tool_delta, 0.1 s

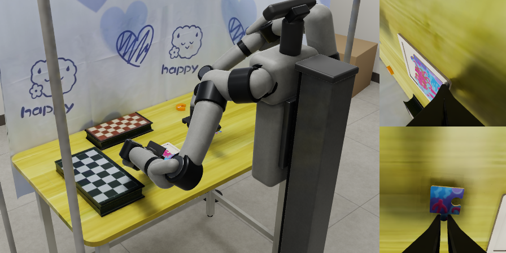R 29 936 1576, 0 100 -2, -77 -1 -64, 7. L -107 956 1452, 29 65 70, -46 73 -49, 0. Camera 969, 0 49 87, 100 0 0

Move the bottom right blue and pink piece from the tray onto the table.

R514435498500499501493 L515518506495503498500
